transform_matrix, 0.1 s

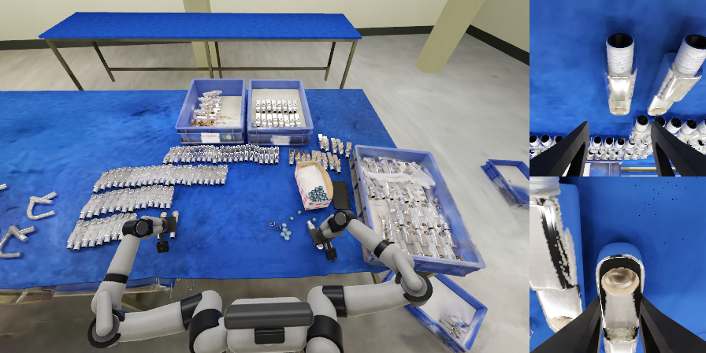R 358 -257 20, 15 5 -99, -25 97 1, 28. L 424 421 77, 49 5 -87, -10 99 0, 49. Camera -69 18 1013, 63 -3 -77, -4 -100 2
right matrix: -0.956 -0.252 0.149 0.358 -0.247 0.968 0.051 -0.257 -0.158 0.012 -0.987 0.020; gripper: 0.028
left matrix: -0.863 -0.104 0.494 0.424 -0.089 0.995 0.055 0.421 -0.497 0.004 -0.868 0.077; gripper: 0.049

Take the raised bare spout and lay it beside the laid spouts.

right matrix: -0.946 -0.274 0.174 0.364 -0.271 0.962 0.041 -0.254 -0.178 -0.009 -0.984 0.060; gripper: 0.000
left matrix: -0.866 0.010 0.499 0.434 0.041 0.998 0.051 0.399 -0.498 0.065 -0.865 0.084; gripper: 0.055
